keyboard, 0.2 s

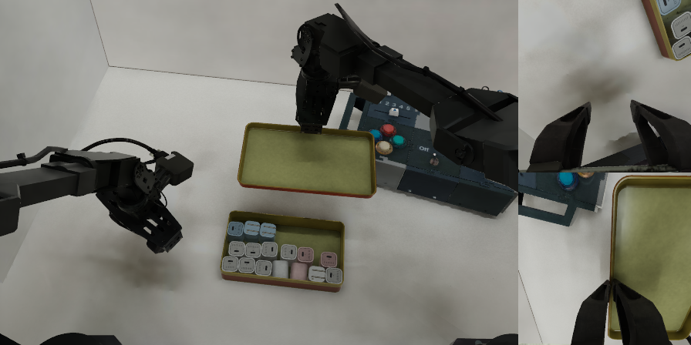R 88 640 542, 0 100 -1, -11 -1 -99, 2. L -188 717 355, 0 100 0, 78 0 -62, 52. Camera 820, 0 82 57, 100 0 0

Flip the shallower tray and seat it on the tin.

R> x2
